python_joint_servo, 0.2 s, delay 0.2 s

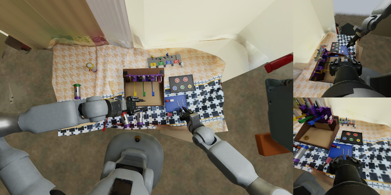R joints 19 23 -97 111 89 -18 18, 449 -248 43, 48 25 -84, 46 -89 0, 16. L joints -21 -36 70 -119 -81 41 4, 416 -22 238, 23 -62 -75, -95 -32 -2, 30. Camera 364 -40 1082, 10 2 -99, 18 -98 0
right.servo_j([0.324, 0.396, -1.689, 1.941, 1.550, -0.311, 0.321])
right.gripper.move(0.016)
left.servo_j([-0.370, -0.631, 1.214, -2.076, -1.409, 0.712, 0.063])
left.gripper.move(0.030)

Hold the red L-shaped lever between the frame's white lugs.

right.gripper.move(0.015)
left.servo_j([-0.442, -0.508, 1.325, -2.218, -1.987, 0.708, -0.510])
